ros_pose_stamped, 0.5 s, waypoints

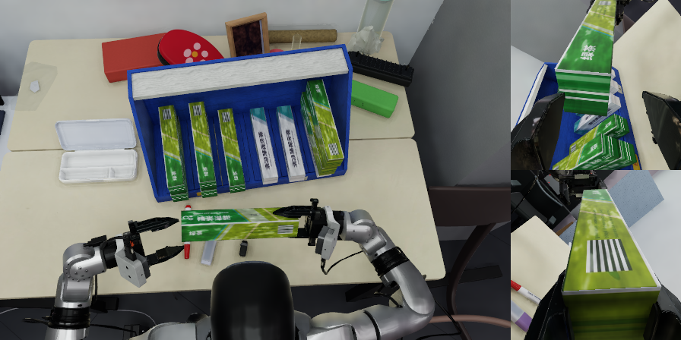R 224 -56 246, 1 99 10, 62 -9 78, 34. L 196 139 265, 31 -94 -16, -62 -7 -78, 59. Camera -12 6 1035, 40 -3 -91, -3 -100 1
right_pose: {position: {x: 0.2239, y: -0.0563, z: 0.2461}, orientation: {x: -0.226, y: -0.631, z: -0.702, w: 0.242}}
right_gripper: {position: 0.0340}
left_pose: {position: {x: 0.1957, y: 0.1395, z: 0.2649}, orientation: {x: 0.355, y: -0.675, z: 0.638, w: 0.107}}
left_gripper: {position: 0.0586}

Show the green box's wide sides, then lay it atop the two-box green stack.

right_pose: {position: {x: 0.2220, y: -0.0435, z: 0.2587}, orientation: {x: -0.225, y: -0.536, z: -0.794, w: 0.176}}
right_gripper: {position: 0.0229}
left_pose: {position: {x: 0.1904, y: 0.1658, z: 0.2545}, orientation: {x: 0.429, y: -0.633, z: 0.644, w: 0.032}}
left_gripper: {position: 0.0600}
